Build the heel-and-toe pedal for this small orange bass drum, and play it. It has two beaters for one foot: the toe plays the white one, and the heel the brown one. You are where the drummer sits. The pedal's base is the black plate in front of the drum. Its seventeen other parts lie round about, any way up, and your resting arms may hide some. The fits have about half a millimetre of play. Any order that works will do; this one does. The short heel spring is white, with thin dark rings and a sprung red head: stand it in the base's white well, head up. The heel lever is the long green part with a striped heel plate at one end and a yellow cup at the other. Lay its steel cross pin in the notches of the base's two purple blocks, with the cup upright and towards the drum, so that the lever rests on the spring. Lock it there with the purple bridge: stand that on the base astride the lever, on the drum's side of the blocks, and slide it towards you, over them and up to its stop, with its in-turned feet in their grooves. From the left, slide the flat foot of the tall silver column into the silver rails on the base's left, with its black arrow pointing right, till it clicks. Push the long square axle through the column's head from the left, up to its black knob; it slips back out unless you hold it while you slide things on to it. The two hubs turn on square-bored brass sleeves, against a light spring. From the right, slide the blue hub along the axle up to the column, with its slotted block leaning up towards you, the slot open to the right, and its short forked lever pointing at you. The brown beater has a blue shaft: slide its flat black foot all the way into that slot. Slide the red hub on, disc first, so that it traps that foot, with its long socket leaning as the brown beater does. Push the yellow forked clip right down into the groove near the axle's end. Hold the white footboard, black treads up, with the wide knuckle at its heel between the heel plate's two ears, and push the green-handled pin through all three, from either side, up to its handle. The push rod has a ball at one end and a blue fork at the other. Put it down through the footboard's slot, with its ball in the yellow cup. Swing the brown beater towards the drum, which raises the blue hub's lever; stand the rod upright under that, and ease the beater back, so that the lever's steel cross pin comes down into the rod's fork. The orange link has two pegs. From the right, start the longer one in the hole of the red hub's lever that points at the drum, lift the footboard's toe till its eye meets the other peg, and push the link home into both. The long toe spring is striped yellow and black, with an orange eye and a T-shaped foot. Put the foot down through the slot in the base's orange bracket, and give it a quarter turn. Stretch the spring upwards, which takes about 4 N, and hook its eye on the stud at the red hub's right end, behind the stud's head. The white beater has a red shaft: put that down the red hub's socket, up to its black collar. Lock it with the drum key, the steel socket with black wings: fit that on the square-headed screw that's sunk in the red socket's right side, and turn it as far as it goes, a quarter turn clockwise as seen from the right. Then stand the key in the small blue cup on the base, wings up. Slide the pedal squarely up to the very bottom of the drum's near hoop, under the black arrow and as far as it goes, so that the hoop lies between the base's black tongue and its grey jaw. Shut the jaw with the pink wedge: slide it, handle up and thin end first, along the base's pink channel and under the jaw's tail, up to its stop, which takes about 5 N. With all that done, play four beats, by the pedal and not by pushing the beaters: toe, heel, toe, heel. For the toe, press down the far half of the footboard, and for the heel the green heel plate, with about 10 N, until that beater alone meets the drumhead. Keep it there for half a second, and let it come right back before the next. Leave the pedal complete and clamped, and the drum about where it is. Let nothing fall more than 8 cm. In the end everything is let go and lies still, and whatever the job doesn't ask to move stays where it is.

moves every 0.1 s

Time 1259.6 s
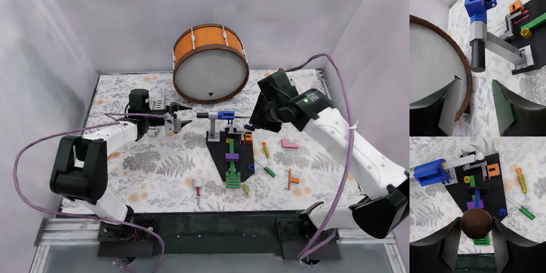C559 R540657357493581559594525477038 L486672378596521517497571429043

R488489516511486478490 L498505499501505498500
R492493516509490482490 L498506498500504499500
R493497516508493484490 L498508498498503499500
R493497517507495488490 L498509498497502499500
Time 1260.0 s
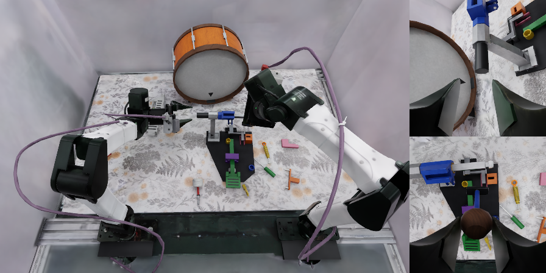C559 R536655360498578563599512489038 L486671378597519515496573432043

R491496518507496490490 L497510498496502500500
R491497518507496491490 L497510498497501500500
R491496517507497492490 L498507498
R491495516507497494490 L499504497
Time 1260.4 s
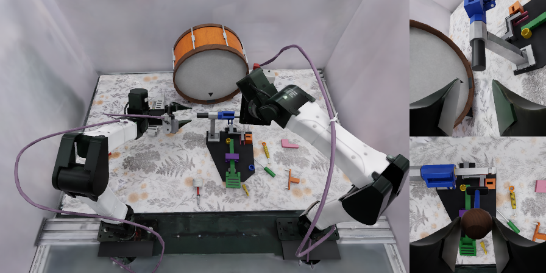C559 R534656362500577564600506493038 L485673378597519514496573431043

R490494516507497495490 L500504497
R490495516507497495490 L500504498
R490496515507498495490 L500503498
R491496514506498496490 L500503499
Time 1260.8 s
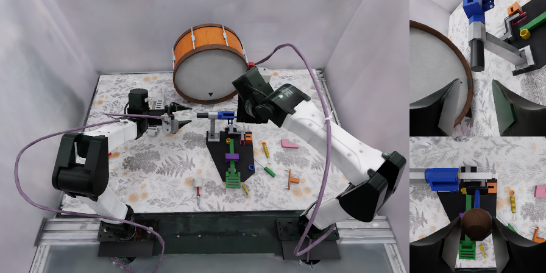C559 R532656363500575566600503496038 L485673378597519513495572431043

R494496512506499497490 L500503499
R496495512505500497490 L500502499
R496495511505500498490 L500502499
R496495511505500498490 L500502499
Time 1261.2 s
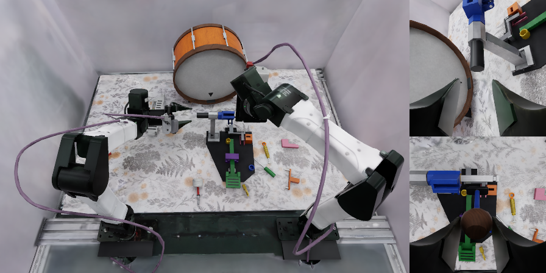C559 R532655364501574567600502496038 L485673378597519513495572431043

R497497508504500498490 L500502499
R498498505503500498490 L500502499
R498498503 L500502499
R499499502 L500502499
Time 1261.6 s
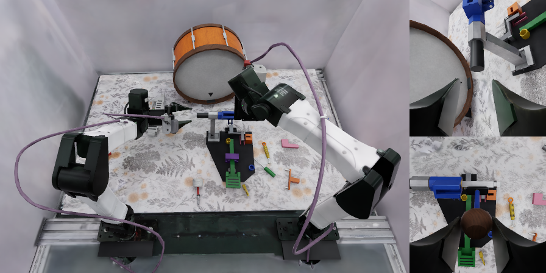C559 R531655366502572569600501496038 L485673378597519513495572431043

L500502499
L500502499
hold
hold
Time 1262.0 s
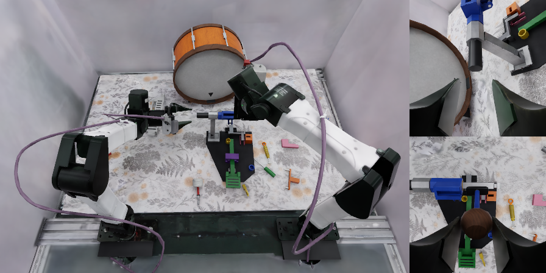C559 R531654367502572570600501496038 L485674377597519513495571430043

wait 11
L502500500
L505500500500501500500
L507501501
L510500502
L509500503
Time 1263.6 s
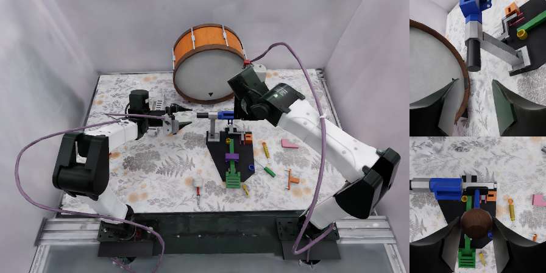C559 R531654367502572570600501496038 L486674377597520513495570429043

L511499503
L511499504
L510499505
L511499505
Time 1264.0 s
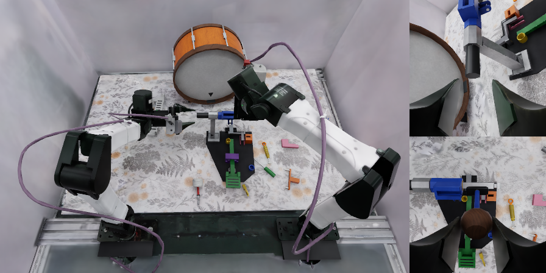C559 R531654367502572570600501496038 L489675377597520512495570429043

L511499505502499501500
L511498505
L511498505
L511498506
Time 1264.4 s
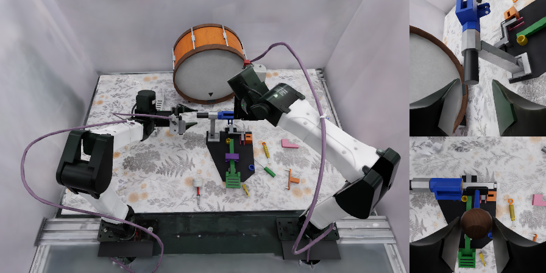C559 R531654367502572570600501496038 L491675377597520512494570429043

L510498507502498500500
L511497507
L511496507503498500500
L510496506
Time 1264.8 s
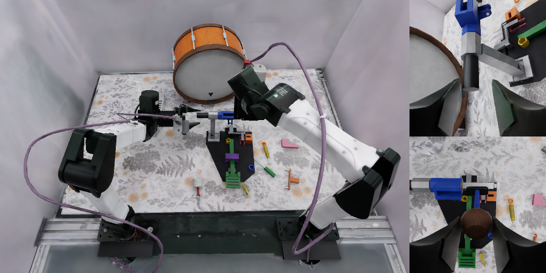C559 R531654367502572570600501496038 L494676378597521513495569428043

L509496506
L508497506
L506496505
L505496505
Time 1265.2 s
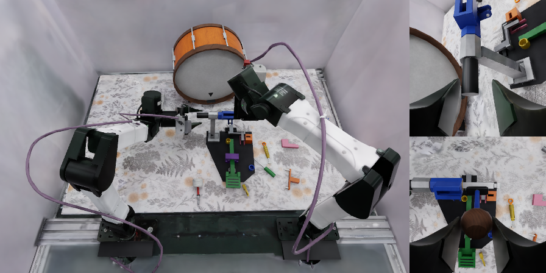C559 R531654366502572570600501496038 L495677378597521514495569428043

L504495505
L504495504
L504495504
L504495504
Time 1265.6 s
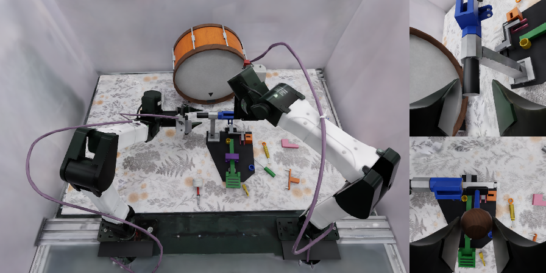C559 R531654366502572569600501496038 L495677378597521514495570428043

L503495504
L502495504
L501495504
L501495503
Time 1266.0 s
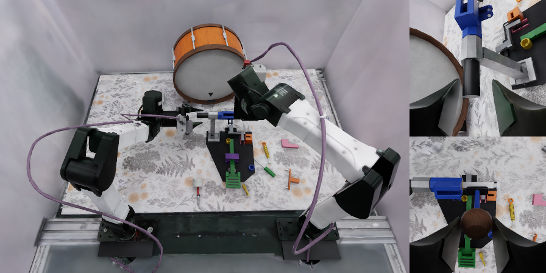C559 R531654366502572569600501496038 L496677378597521514495570429043

L501495503
L501496502
L500498501
hold
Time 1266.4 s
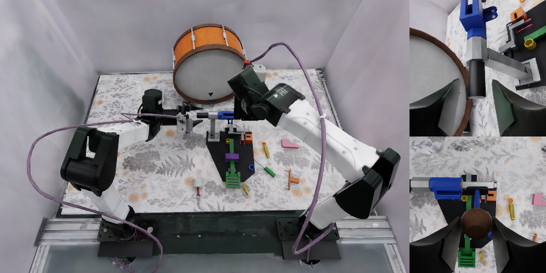C559 R531655366502572569600500496038 L496675379597520515496571430043

hold
hold
L500501499499500500460
L500501499499500500460
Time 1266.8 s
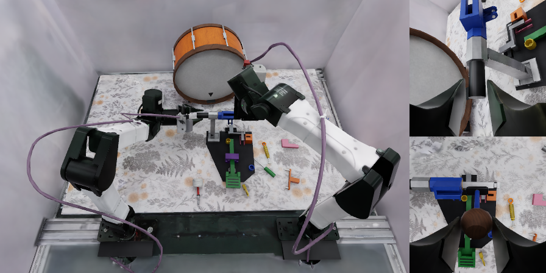C559 R531655366502572569600500496038 L496675379597521515496571430025

L500501499499500500470
L500500499500500500480
L500500499500500500480
L500500499500500500480
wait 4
R499501501499501501490
R498502502498502502490
R495501501498502502490
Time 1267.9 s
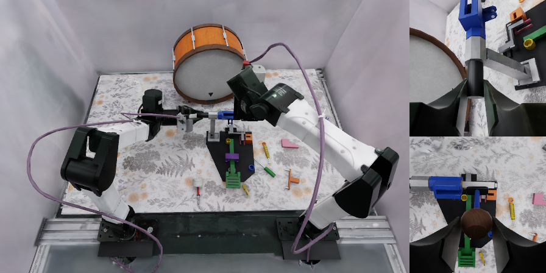C559 R531656366503573568600500496038 L496676379597521515496571430020

R492499500499501502490
R492494500501501503490
R494490502502501504490
R494488502503501504490
